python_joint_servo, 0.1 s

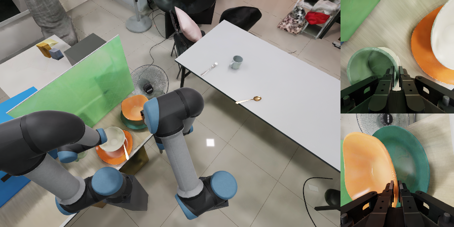R joints -153 -45 127 -211 -84 82, 444 165 101, 50 38 -78, -61 -48 -63, 7. L joints -154 -77 150 -162 -90 20, 220 510 116, 0 1 -100, 11 -99 -1, 8. Camera -143 -17 1229, 49 1 -87, 3 -100 1
right.servo_j([-2.662, -0.778, 2.214, -3.677, -1.460, 1.427])
right.gripper.move(0.007)
left.servo_j([-2.682, -1.350, 2.611, -2.835, -1.567, 0.354])
left.gripper.move(0.008)

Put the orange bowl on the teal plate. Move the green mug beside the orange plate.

right.servo_j([-2.661, -0.719, 2.198, -3.722, -1.459, 1.425])
right.gripper.move(0.000)
left.servo_j([-2.681, -1.275, 2.618, -2.912, -1.567, 0.356])
left.gripper.move(0.000)
